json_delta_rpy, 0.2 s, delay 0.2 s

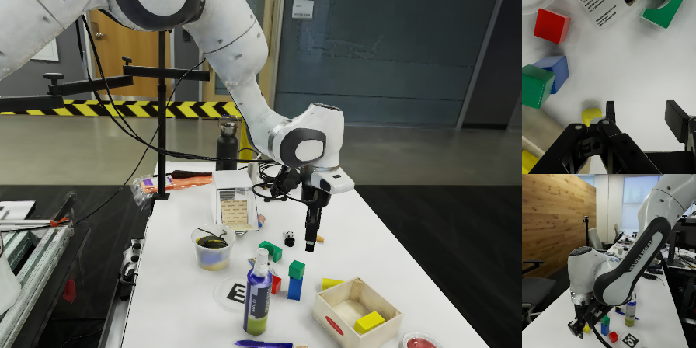R 642 216 89, 2 -6 -100, 37 93 -4, 53. Camera 354 -507 607, 18 90 -41, 98 -15 9

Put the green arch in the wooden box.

{"arm": {"position": {"x": -13.5, "y": 14.8, "z": -0.4}, "rotation": {"roll": 0.8, "pitch": 0.2, "yaw": -3.8}}}
